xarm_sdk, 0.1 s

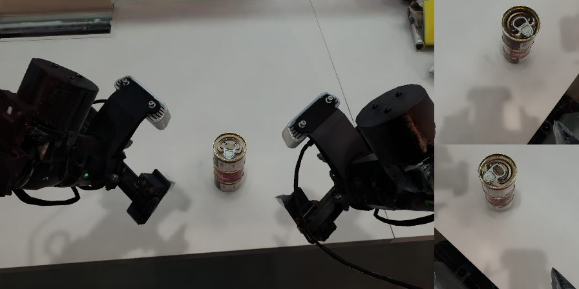R 193 -121 173, 47 43 -77, 67 -74 0, 87. L 227 89 176, 41 -48 -78, -76 -66 0, 87. Camera -42 9 609, 56 -3 -83, -6 -100 0
right.set_servo_cartesian([192.8, -121.3, 173.2, 179.8, -39.5, 42.4])
right.set_gripper_position(847)
left.set_servo_cartesian([226.6, 89.4, 176.1, 179.7, -39.2, -48.9])
left.set_gripper_position(845)

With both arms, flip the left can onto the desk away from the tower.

right.set_servo_cartesian([209.2, -107.0, 163.0, 179.7, -39.2, 42.4])
right.set_gripper_position(845)
left.set_servo_cartesian([225.4, 104.1, 181.5, 173.6, -38.5, -41.7])
left.set_gripper_position(847)
